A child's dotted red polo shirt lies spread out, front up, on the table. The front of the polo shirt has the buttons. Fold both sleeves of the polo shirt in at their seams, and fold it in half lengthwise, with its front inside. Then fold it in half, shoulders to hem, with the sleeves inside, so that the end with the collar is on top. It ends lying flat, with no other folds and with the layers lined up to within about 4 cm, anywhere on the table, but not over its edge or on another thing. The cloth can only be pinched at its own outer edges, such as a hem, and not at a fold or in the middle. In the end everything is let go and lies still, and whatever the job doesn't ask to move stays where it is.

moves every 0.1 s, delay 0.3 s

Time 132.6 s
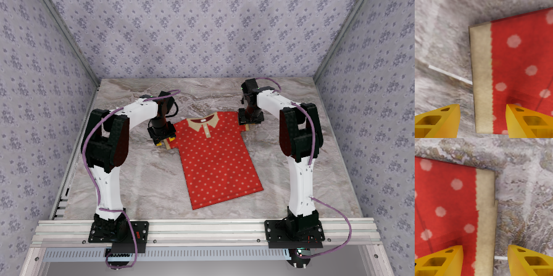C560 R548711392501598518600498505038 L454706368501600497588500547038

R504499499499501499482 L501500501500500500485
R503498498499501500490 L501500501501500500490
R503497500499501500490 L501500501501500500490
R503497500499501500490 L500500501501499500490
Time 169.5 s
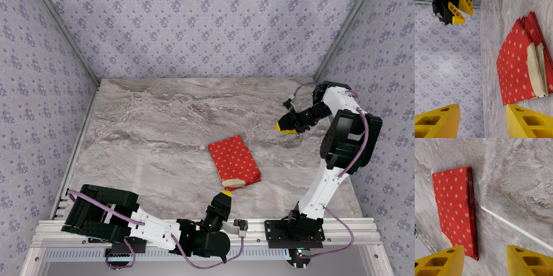C560 R572685365437578497576562518036 L518679299547521586500597476038

done
